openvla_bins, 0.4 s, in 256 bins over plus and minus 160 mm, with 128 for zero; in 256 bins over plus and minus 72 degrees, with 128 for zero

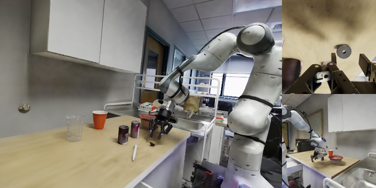R 78 234 745, -42 78 -47, 82 11 -56, 46. Camera 464, 9 -99 -6

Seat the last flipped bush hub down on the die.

121 141 119 125 129 130 133
